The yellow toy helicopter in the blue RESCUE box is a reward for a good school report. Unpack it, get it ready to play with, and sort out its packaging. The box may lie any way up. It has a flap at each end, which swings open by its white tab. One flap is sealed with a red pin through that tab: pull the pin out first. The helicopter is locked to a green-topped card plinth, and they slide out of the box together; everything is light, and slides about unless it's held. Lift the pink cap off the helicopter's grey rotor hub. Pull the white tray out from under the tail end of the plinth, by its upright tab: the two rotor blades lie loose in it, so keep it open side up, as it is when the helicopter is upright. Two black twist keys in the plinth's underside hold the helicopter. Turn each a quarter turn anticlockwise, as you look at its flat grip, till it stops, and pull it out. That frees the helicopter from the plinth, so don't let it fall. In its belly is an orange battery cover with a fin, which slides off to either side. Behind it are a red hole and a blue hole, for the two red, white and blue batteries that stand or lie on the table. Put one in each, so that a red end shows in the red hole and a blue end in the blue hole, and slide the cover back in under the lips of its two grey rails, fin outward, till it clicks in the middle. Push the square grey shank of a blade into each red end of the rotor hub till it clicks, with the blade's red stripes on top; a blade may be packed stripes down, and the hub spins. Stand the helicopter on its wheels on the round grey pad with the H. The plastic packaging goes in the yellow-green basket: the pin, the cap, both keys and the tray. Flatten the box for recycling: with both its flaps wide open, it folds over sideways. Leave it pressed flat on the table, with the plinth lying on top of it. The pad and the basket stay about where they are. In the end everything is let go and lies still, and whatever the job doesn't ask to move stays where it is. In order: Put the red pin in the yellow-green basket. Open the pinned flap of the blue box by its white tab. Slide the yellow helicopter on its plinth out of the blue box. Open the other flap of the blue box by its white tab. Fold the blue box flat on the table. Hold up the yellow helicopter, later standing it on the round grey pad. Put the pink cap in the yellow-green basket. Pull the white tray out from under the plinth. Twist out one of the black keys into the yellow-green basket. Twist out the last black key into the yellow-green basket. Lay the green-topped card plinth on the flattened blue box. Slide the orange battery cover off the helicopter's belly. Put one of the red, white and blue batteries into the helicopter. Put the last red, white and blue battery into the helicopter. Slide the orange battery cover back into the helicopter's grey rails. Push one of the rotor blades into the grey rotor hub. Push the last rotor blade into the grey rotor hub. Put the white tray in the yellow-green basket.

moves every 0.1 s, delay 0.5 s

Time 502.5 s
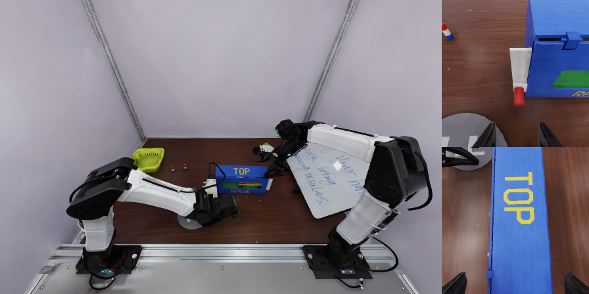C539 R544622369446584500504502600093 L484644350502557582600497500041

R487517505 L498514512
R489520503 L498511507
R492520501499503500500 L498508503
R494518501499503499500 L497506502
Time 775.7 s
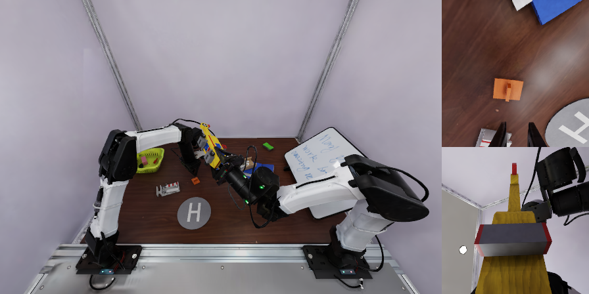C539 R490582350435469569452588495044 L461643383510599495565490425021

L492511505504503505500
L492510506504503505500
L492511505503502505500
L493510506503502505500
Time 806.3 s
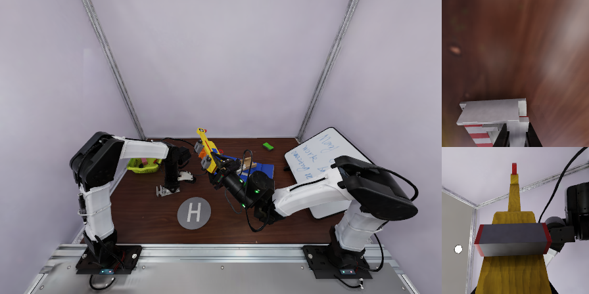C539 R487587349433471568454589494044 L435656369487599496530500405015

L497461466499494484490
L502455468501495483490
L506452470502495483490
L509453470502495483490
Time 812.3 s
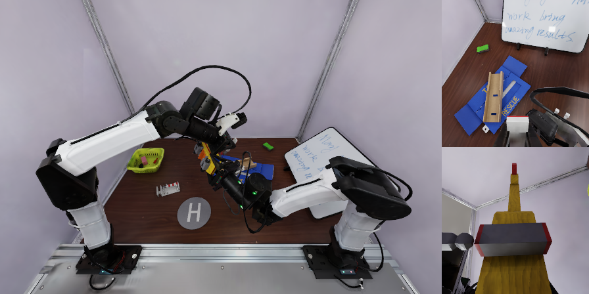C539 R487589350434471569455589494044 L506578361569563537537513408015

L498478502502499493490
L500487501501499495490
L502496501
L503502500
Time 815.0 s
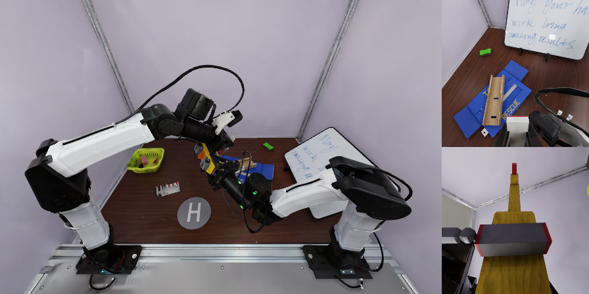C539 R486589349434471569455589494044 L504577362572558538540511409015

L501505501
L501506500
L501505500
L501503500
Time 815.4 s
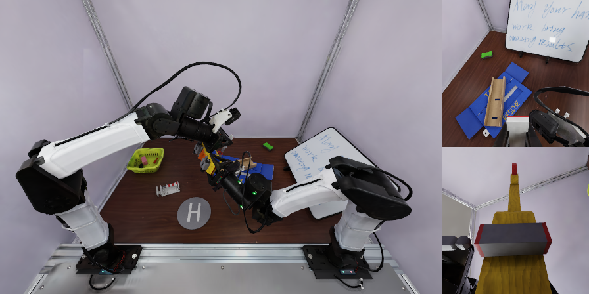C539 R486589349434471569455589494044 L503574361573556539540511409015

L501502500
L501502500
L501502500
L501502500
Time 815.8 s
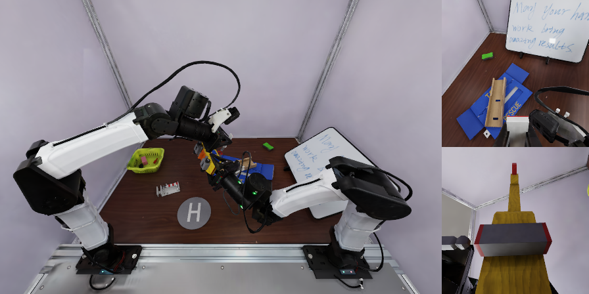C539 R486589349434471569455589494044 L502574361574555539539512409015

L501502500
L500503501
L499504501
L499506501
L498505500
L498503500
L497500500
L496500500
R501498500 L496501500
R501498500 L495502501501500500490
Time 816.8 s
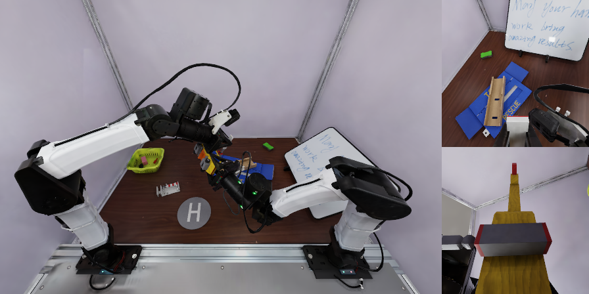C539 R486589350434472569455589494044 L502576361573556538539512409015

R501498499 L495503501
R500498499 L495504501
R501498499 L495503501
R501497500 L495503501
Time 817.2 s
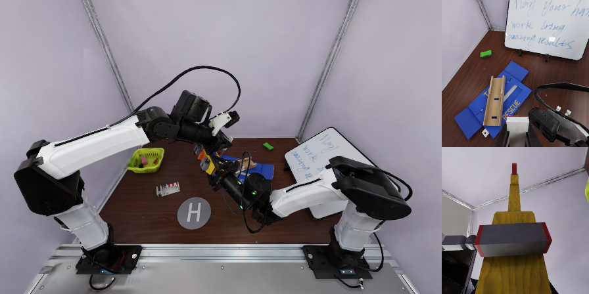C539 R486589350434473570456590494044 L502577361574556538539511409015

R501497500 L495503501
R500497499 L495503501
R500497499 L495503501
R500497499 L496502501
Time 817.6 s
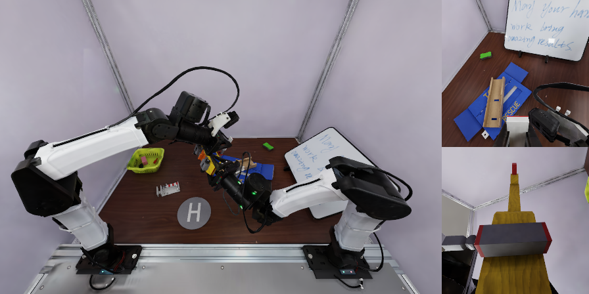C539 R486590350434473570456590494044 L502577361574555538538512408015

R500498500 L498502500
L499502500
L499502500
L499502500
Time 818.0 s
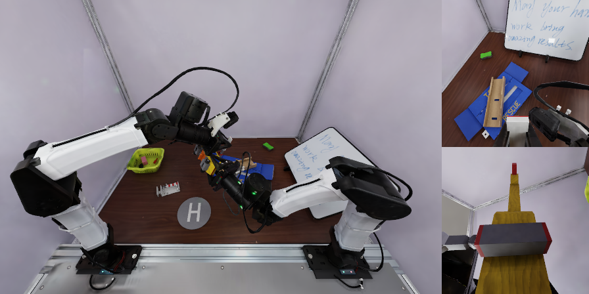C539 R486590350434473570456590494044 L502578361574555538538512408015

L499502500
L499502500
L499502499
L499502499
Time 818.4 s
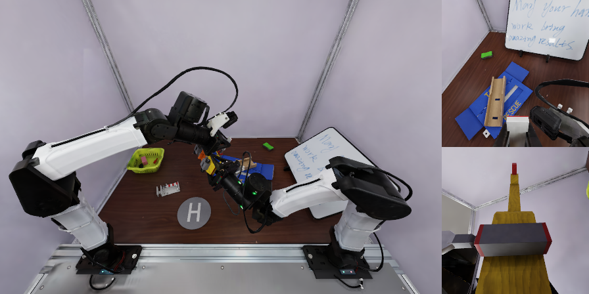C539 R487589350434472570456589494044 L501578361574555539539512409015

L499502499
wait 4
L500501501
L498504501500499500490
L497506501
L496508501
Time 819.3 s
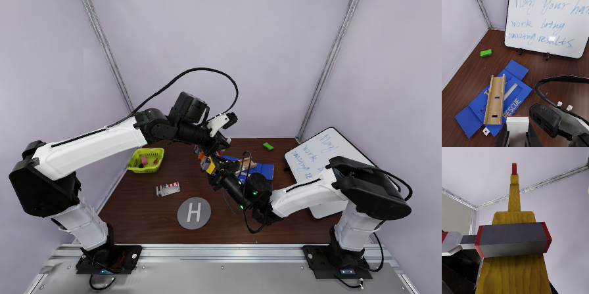C539 R487589349434471569455589494044 L501578361573556538538512408015

L496507502
L496506502
L498505502
R502498501 L499504502
R502498501 L499504503
R502498501 L499504503
R502498501 L499504503
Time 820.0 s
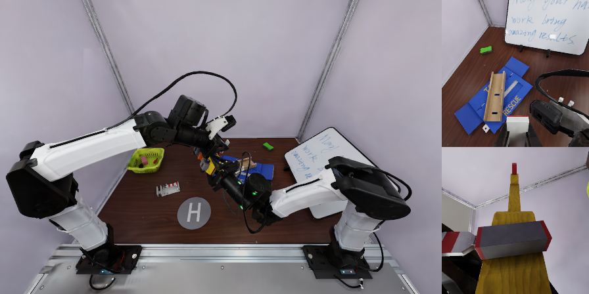C539 R486589349433472569455589494044 L500581361572557538539512409015

R502498501 L500503503
R502498501 L500503503
R502497501 L500503502
R502497501 L501501502
R502497501 L502498502
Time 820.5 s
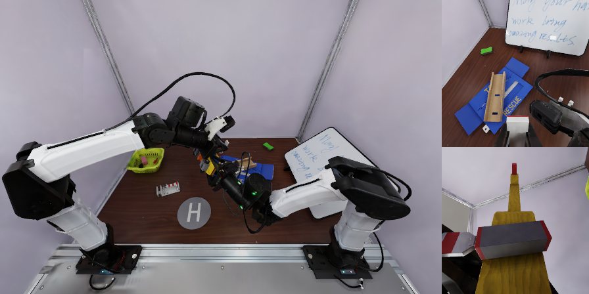C539 R486590349433472568456590493044 L499581361573556539539512409015

R502497500 L504496501
R502497501 L505493501
R502498500 L505493501
R501498500 L504493501
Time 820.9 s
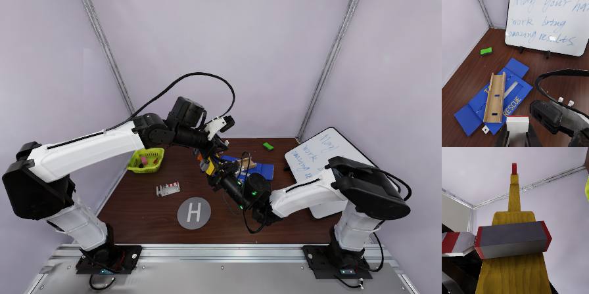C539 R486590349433472569456590493044 L499581361574555539539512409015

R501498500 L503494500
L503494500
L503494500
L503494500
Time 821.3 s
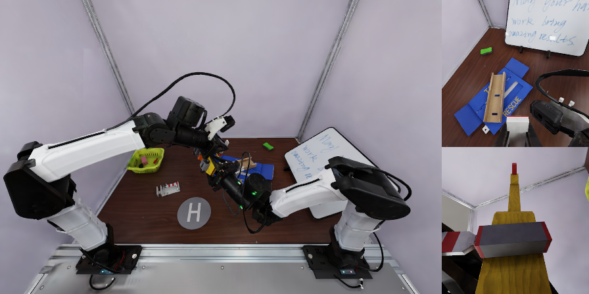C539 R486590349433472569456590493044 L499581361573556539539512409015

L503494500
L503495500
L502495501
L502496501
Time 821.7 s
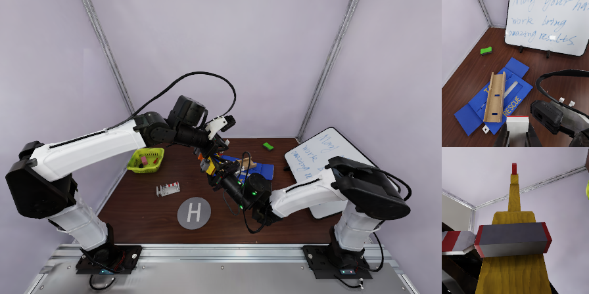C539 R486589350434472569456589494044 L499581361573556538539512409015

L502496501
L501496501
L501497501
L501497501
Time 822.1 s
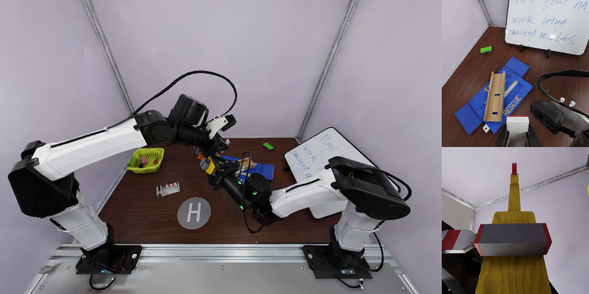C539 R486589349434471569455589494044 L500581361572557538539512409015

L501497501
R499502499 L501497501
L501497501
R499502500 L501498501
L501498501
L501498501
R499502499 L501498501
R499502499 L501498501
L501498500
L501498500
L501498500501500499516
R499502500 L501498500501500499516
R499502500 L501499500501500500514
R499502501 L500502498
L499504497
L499505497
L493495493
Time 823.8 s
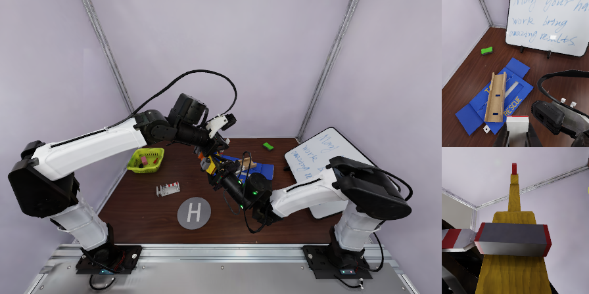C539 R487589350434471569455589494044 L500579362573556539540512409022

L486486489
L474479493499501504500
L463475499500500505500
R500504498503497496490 L454479508502498508500
R500506497506495492490 L448484514502498509500
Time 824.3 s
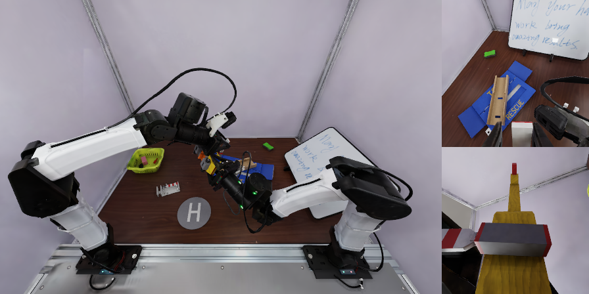C539 R487589350434472569455589494044 L500578363573555541541513410029

R500510495509493489490 L448489514502499511500
R502509496508494490490 L461495506501501509500
R503508497509494490490 L463500505500501510500
R503507495510493489490 L462504505500501510500
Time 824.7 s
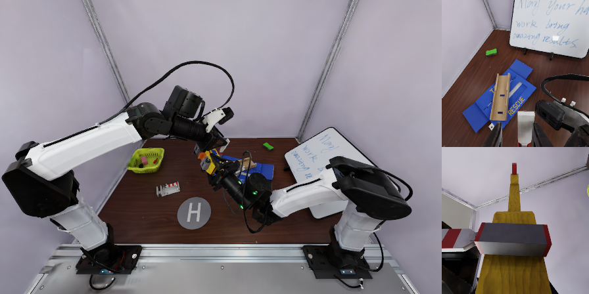C539 R487589350434472569455589494044 L496574363571556542541514410029

R503508495511492488490 L456504509500499511500
R503506496509494490490 L462502507500499509500
R503507495510494490490 L462503505499499509500
R503508494510493490490 L462505504499499509500
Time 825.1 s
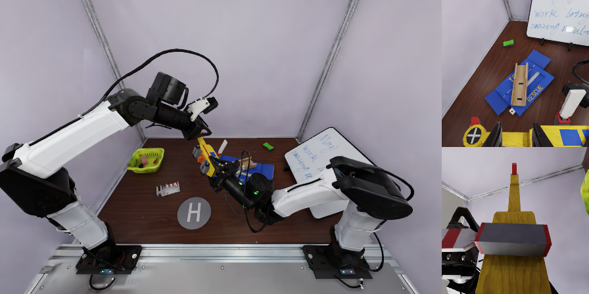C539 R486591348428473565462593497044 L483569371565559548546520413029

R504510494511492488490 L456509508499498511500
R504507496509494491490 L462507505499498509500
R504506496510494491490 L463511503498498509500
R504506495510494490490 L463515502496498510500
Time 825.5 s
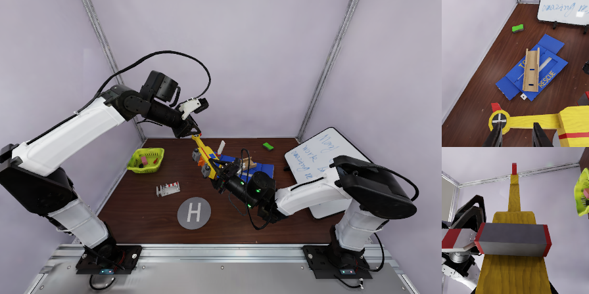C539 R486593348421476557473596503044 L472571377556566550547525415029

R504509495511493488490 L458520505495497512500
R505507497509495491490 L463520503495497511500
R505507496510494491490 L464527501494497512500
R504509496510494490490 L465534500492497513500
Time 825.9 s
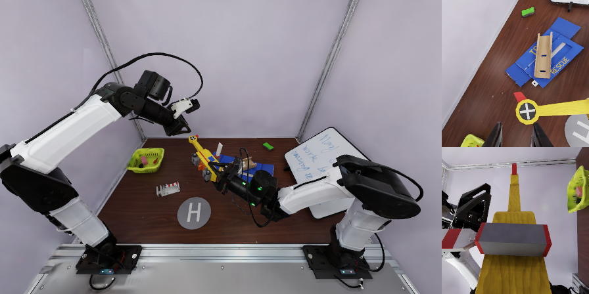C539 R486596346415480549482598509044 L462574382548570553549528418029

R505510495511493488490 L461539501490496514500
R505507497509495491490 L466530500492496512500
R505507496510494491490 L468532499491496512500
R505509496510494490490 L470539498489497513500
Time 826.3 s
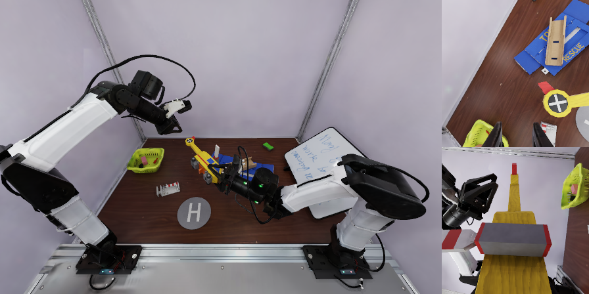C539 R487598345411485542491598517044 L452576386540574554551531420029

R505511496511493488490 L467548498487497514500
R506509497509495491490 L472543498488497512500
R505508497510495491490 L474546495486498513500
R505509497511495490490 L477547493485499513500
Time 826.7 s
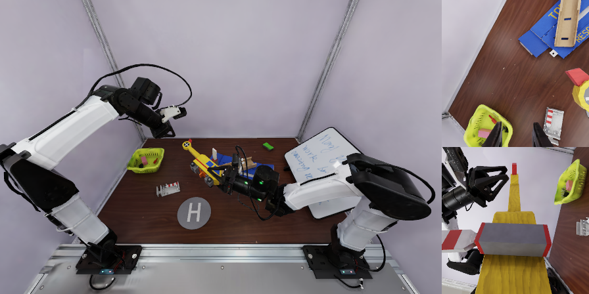C539 R487600344407491535500597524044 L443583388530580552552532421029

R505511497512494489490 L476553491483499514500
R505507498510495491490 L479546490485499512500
R504506498510495492490 L481547487484499512500
R504505498511494491490 L484547484483500512500
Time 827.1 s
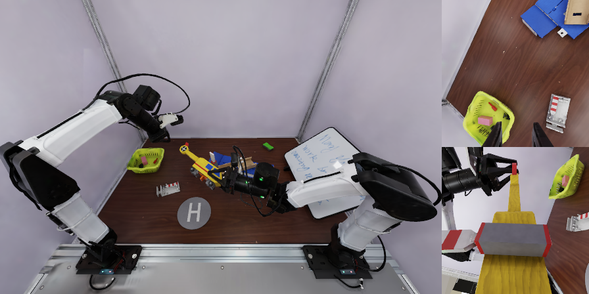C539 R487602343404498528507594532044 L435592390521585548553531421029

R503505498512494490490 L485554481481501513500
R503500500510495493490 L487546482483501511500
R501498500510495494490 L490546478482502511500
R500495500511495494490 L493544476482503510500
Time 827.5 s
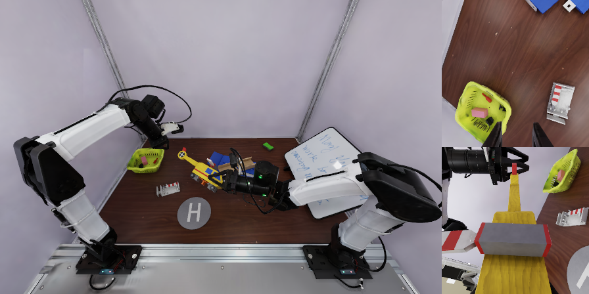C539 R488606341403506521515590541044 L431603390512591539551528419029

R500494501512495494490 L496549472480505511500
R500493501512494493490 L501555468477507512500
R501494501512494493490 L505555465477508511500
R501496501512494493490 L506550465478508511500
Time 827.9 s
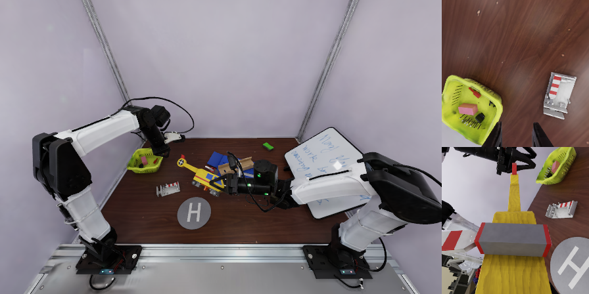C539 R489610340403515516521585548044 L429614389504595530550524417029

R501495501509496496490 L503544467481507509500
R500494502506498498490 L500537471484505508500
R499491504504499501490 L497532474487504506500
R498487505504500503490 L497526478489504505500
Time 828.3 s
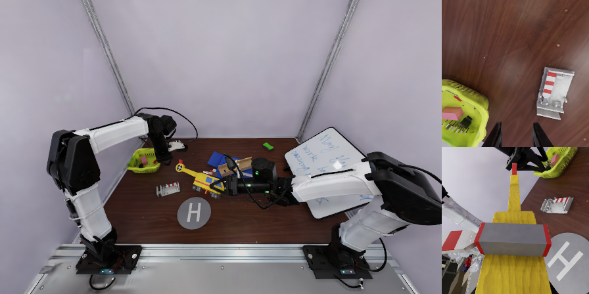C539 R490612339404524511526578557044 L430627387497599516546516413029

R498485505503500504490 L497523482491503504500
R498484505503501504490 L497520484492503504500
R498485505502501504490 L496519484493502503500
R498489503502501503490 L495518484493502503500
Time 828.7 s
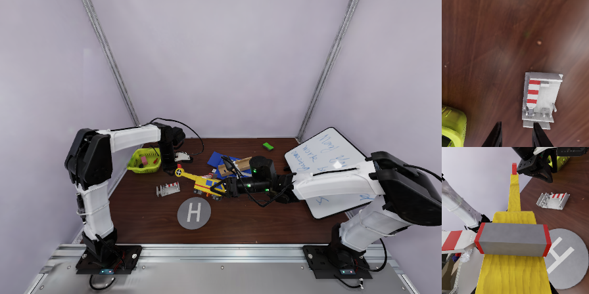C539 R490614338405530508528573562044 L433638382492600504541507409029

R499493502 L495518484493502503500
R499497502 L496517484493502503500
R500499501 L495516484493502503500
L495514483493502503500
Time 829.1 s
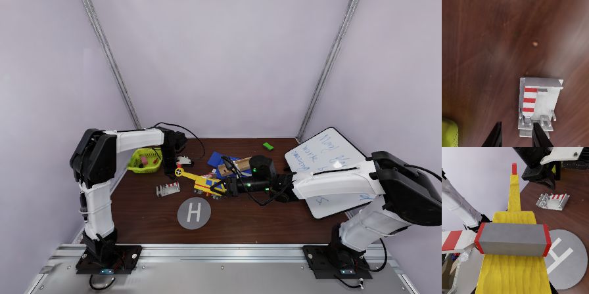C539 R490613338405530508528572564044 L433644381490599501540505408029

L495511483493502503500
L495509483493502503500
L495508483493502503500
L495508482492502503500
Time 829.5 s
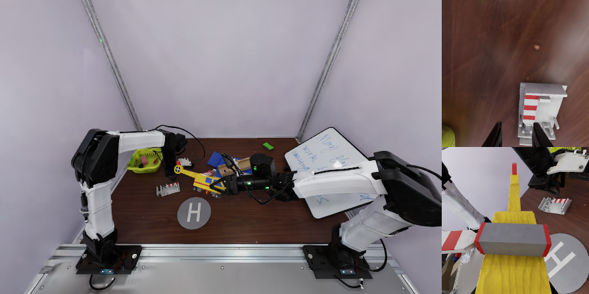C539 R490611339404528508527572564044 L433647381490599501540505408029

L495507484493502503500
L496504488494502502500
L496501491496501502500
L497499494
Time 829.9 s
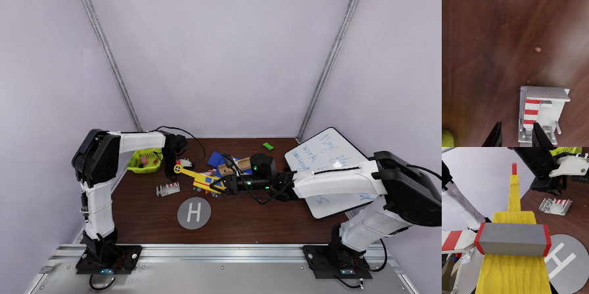C539 R490611339404528508526572564044 L434648381490600501540505408029

L498499496
L499499498
hold
hold
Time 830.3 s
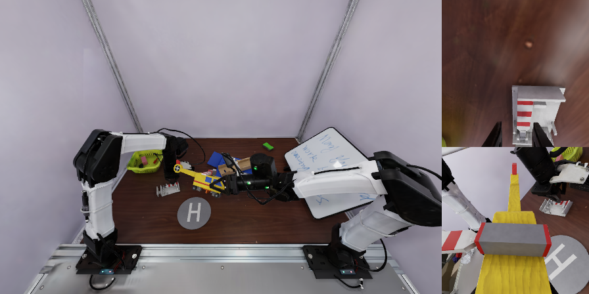C539 R490611339404527508526572565044 L433650378488599498538502408029

L501499501
L501499501
L501499501
L501499502
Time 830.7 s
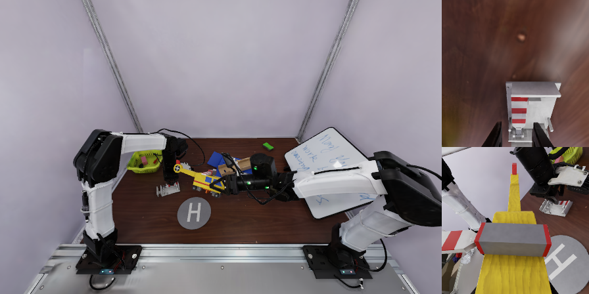C539 R490611339404527508526572565044 L432651377487599495538501407029

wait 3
L501503501
L502508501
L502513501
L503516502
L503518503
L504520503
L503516503
L503512503
L502507504
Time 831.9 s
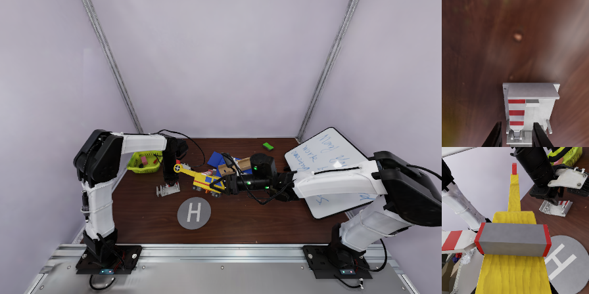C539 R490611339404527509526572565044 L432651376487599495538500407029

L502506504
L501505502
L501505502
L501505501500500500480
